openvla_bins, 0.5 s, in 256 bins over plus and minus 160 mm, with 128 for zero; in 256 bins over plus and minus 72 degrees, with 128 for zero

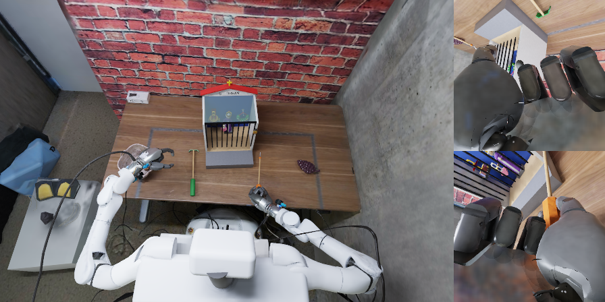R 173 200 1415, 9 -60 79, 99 10 -4, 25, tips -19 -139 247, -17 -173 247, -3 -137 150, 18 -140 143, 34 -152 127. L -275 47 1311, 62 27 74, -6 -92 39, 39, tips -48 142 238, -47 190 238, -19 146 142, 0 151 132, 19 159 122. Camera 1457, 2 -46 -89

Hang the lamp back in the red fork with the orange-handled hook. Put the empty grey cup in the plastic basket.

176 140 183 128 130 133 0 128 128 128 128 128 128 128 128 128 128 128 128 128 128 128 128 128 128 128 128 128 104 128 128 128 128 128 128 128 128 128 128 128 128 128 128 128
